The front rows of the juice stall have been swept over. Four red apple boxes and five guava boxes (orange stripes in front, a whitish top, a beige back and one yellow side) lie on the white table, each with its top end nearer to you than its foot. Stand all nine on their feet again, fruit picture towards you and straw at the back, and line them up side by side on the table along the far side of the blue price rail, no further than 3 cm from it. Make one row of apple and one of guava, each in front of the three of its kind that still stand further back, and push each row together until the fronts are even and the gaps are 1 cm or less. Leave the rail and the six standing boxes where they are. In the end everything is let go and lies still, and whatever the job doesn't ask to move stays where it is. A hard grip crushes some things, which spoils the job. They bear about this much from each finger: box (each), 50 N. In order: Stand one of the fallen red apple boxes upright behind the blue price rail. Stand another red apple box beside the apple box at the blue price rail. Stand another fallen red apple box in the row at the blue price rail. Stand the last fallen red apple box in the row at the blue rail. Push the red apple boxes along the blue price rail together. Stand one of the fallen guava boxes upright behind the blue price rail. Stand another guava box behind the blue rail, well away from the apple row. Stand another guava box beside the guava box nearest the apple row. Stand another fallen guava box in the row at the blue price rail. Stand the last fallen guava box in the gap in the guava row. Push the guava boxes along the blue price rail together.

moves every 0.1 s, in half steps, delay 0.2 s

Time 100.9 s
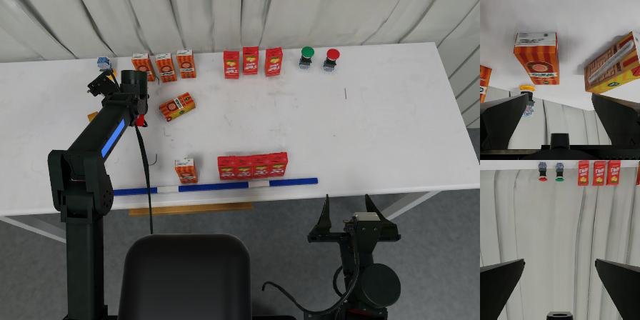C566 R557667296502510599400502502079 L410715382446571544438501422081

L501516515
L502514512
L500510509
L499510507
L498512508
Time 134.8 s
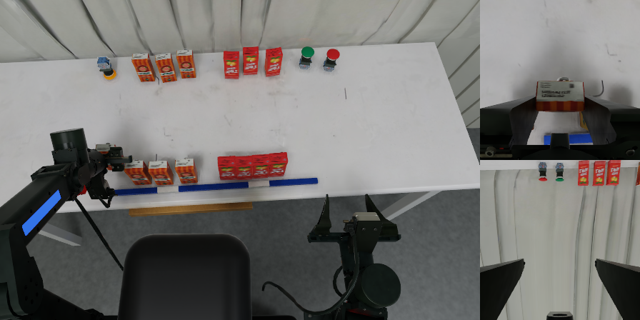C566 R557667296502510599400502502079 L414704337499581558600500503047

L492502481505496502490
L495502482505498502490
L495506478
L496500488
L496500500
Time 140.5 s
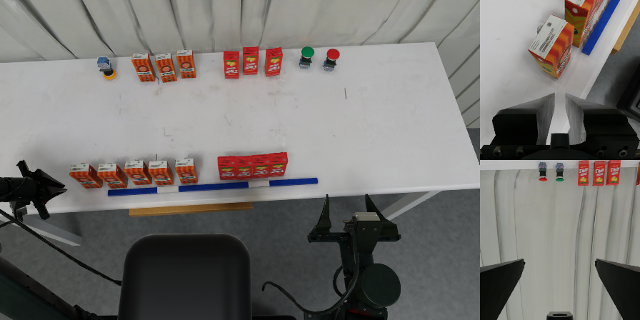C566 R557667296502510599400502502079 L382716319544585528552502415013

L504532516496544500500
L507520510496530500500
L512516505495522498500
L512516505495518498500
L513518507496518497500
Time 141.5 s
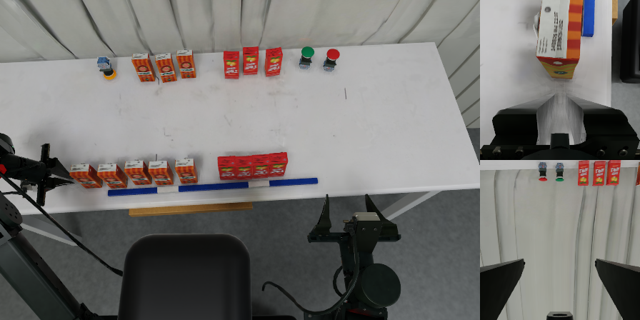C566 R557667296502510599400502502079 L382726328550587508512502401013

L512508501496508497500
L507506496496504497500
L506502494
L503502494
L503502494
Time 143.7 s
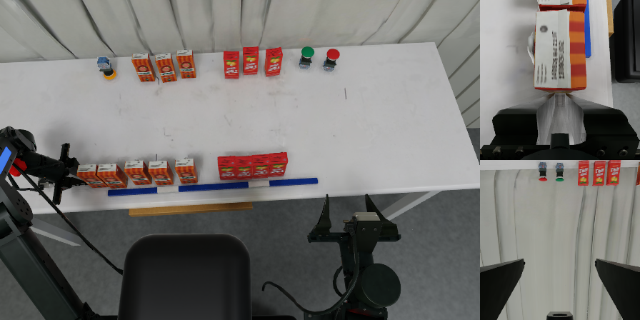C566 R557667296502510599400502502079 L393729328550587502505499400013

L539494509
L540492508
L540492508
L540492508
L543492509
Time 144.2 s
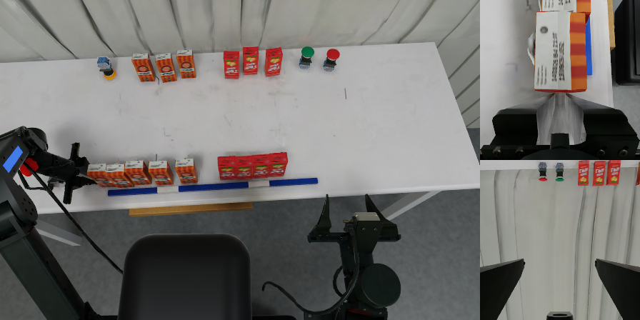C566 R557667296502510599400502502079 L399729328549587502505499400013

L543492509
L533492507502498495500
L531492506502498495500
L532492505502498495500
L535492506503500494500
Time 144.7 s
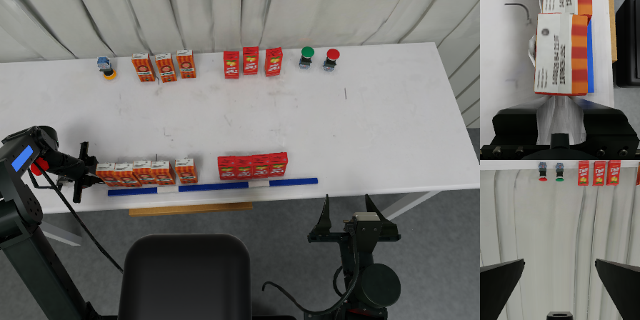C566 R557667296502510599400502502079 L405729329548588502506499400013

L532490505502500492500
L530490505502498492500
L532490505502498492500
L534490505502498492500
L530490505502500492500
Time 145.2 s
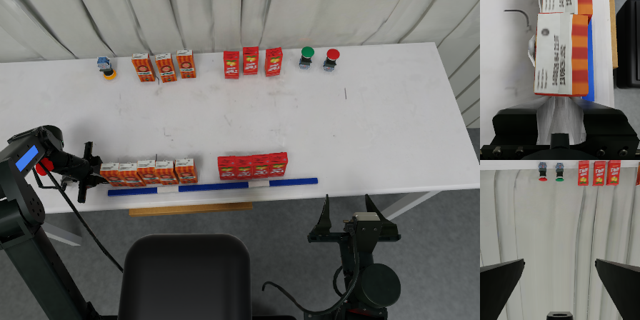C566 R557667296502510599400502502079 L408729329547588502506499400013

L522490507502500492500
L519490506502498492500
L519488506502498492500
L519490506502500492500
L521490505502500492500
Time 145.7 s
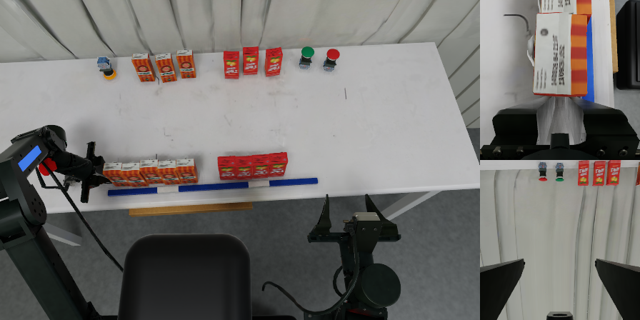C566 R557667296502510599400502502079 L409729329547588502506499400013

L518490504503500494500
L513492502
L505496502
hold
hold
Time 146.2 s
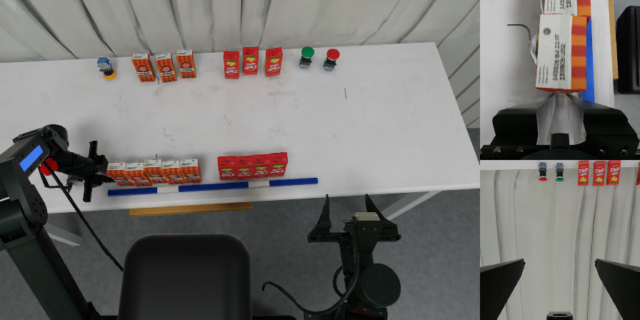C566 R557667296502510599400502502079 L412728330550587503506500400013

hold
L486498499
L474498498
L460486497
L447480494
L446470483506506515500
L450462474514514526500
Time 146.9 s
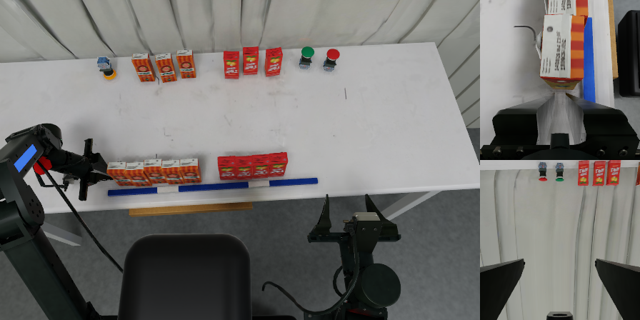C566 R557667296502510599400502502079 L409725330552585505507502400013

L456458473521518536500
L456464478525520539500
L462472479525520539528
L466474482528520540528
L469474485528520540540
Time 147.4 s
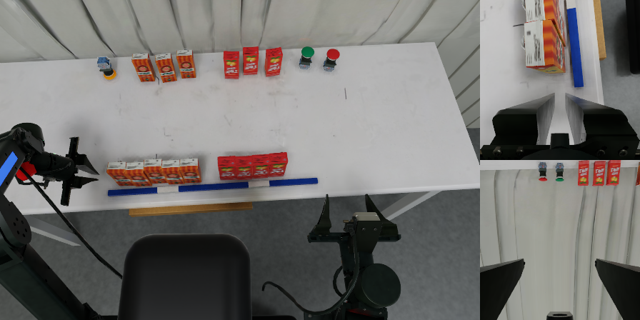C566 R557667296502510599400502502079 L403714325540591513495517401019

L473474487529518541526
L476476488529518541529
L476476490529518541518
L479474491531518540509
L479474491531518540500
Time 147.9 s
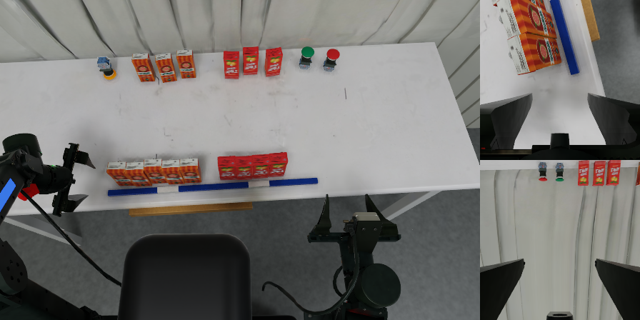C566 R557667296502510599400502502079 L403706320522593529475534410075

L481472494531518540500
L483472493529516541500
L486470494531516542500
L484470495531516542500
L485468497531514542500
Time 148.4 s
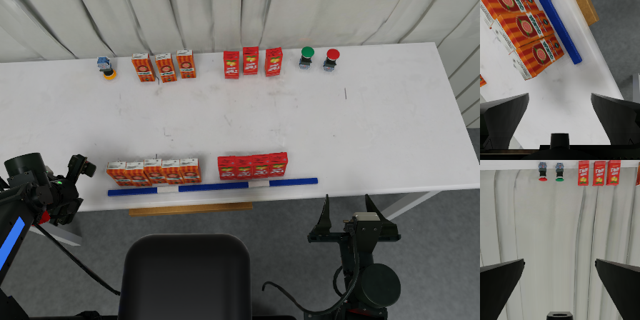C566 R557667296502510599400502502079 L405701315507587548452545425079

L486466496531514542500
L488464495532514539500
L490462494532514539500
L491460496533514541500
L493458495533514541500
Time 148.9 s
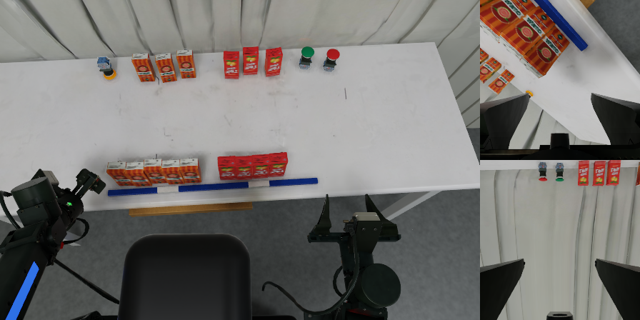C566 R557667296502510599400502502079 L408695311497575567431547445079

L492456493533512541500
L494454492532512539500
L495454491532512539500
L499452489534512539500
L502450487534512539500
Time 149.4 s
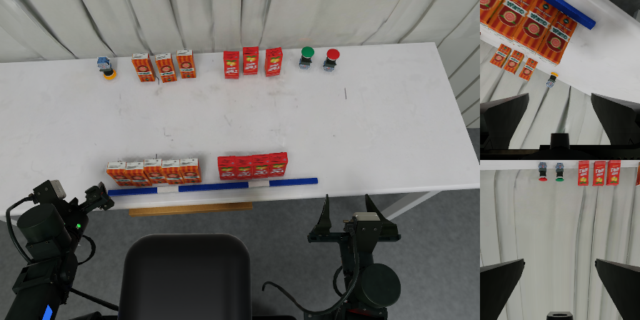C566 R557667296502510599400502502079 L412689307494556583413538468079

L504448486534512539500
L508446485533512537500
L508444482533512537500
L513440477533512537500
L515438474533512537500
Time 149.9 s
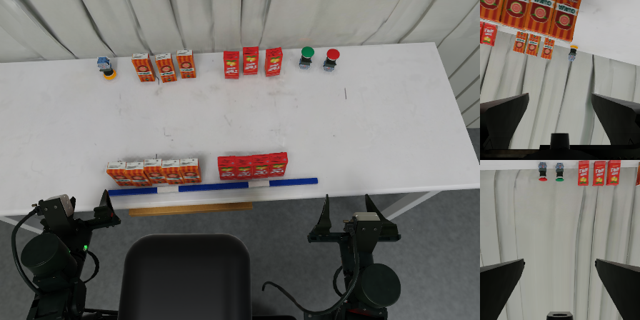C566 R557667296502510599400502502079 L417680303496534594403520489079

L508452477524508528500
L501468486515502519500
L492482493507496510500
L487488498506492506500
L487490500505492504500
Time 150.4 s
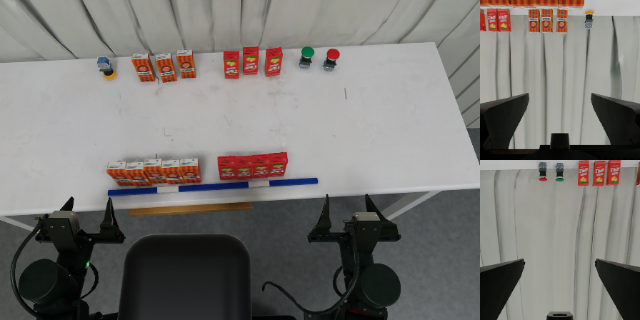C566 R557667296502510599400502502079 L422671298503516599400503503079

L483488502505492504500
L482488500505490504500
L482486500505490504500
L488488502505492504500
L492490502
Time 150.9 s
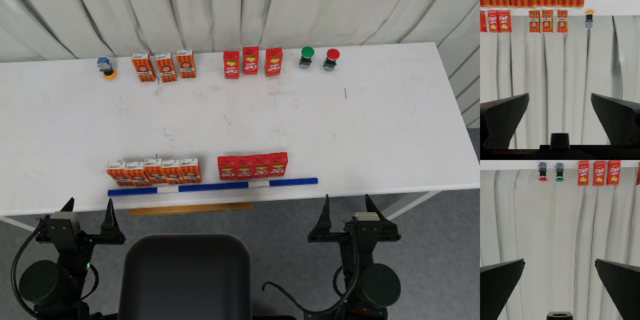C566 R557667296502510599400502502079 L422671297502516599400502502079

L496492500
L497494499
L498496501
hold
hold
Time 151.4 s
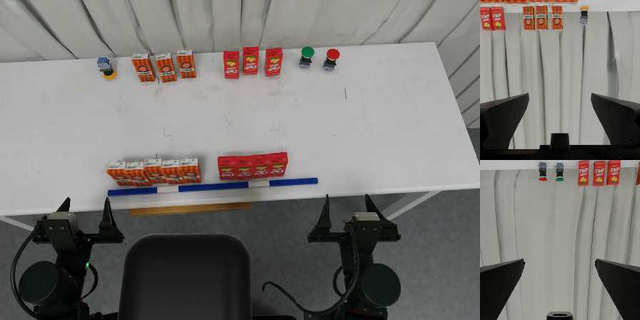C566 R557667296502510599400502502079 L421670298500515599400500500079

hold
hold
hold
hold
hold
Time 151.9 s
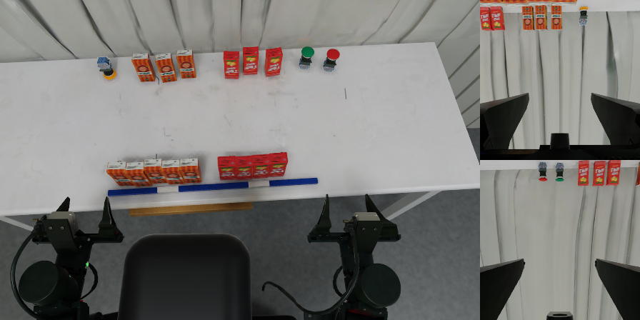C566 R557667296502510599400502502079 L421670298499515599400500499079

hold
hold
hold
hold
hold
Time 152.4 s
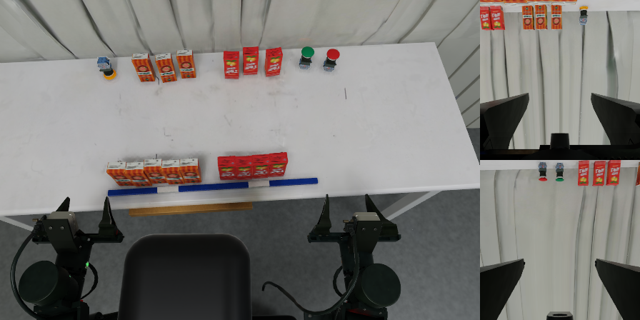C566 R557667296502510599400502502079 L421670298499514599400500499079

hold
hold
hold
hold
hold
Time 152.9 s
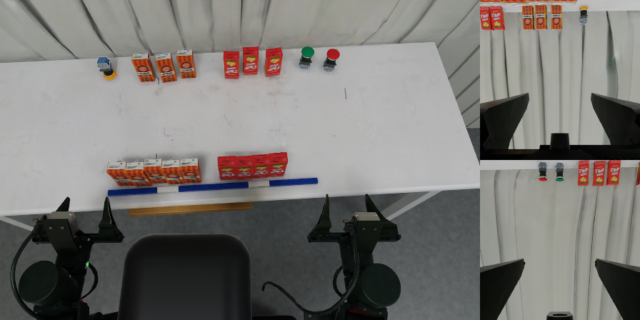C566 R557667296502510599400502502079 L421670298499514599400500499079

done
